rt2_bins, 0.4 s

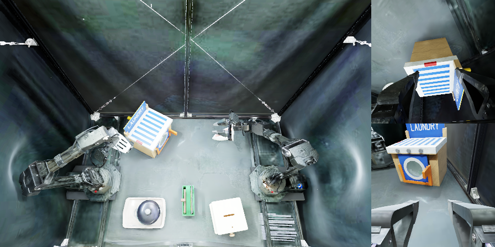R 276 -162 161, 12 94 -32, 98 -16 -9, 40. L 141 294 270, 16 -9 -98, 56 83 1, 67. Camera -219 12 1231, 44 -1 -90, 1 -100 1

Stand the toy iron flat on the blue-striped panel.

0 151 68 106 154 106 175 101 128 128 128 128 128 128 1
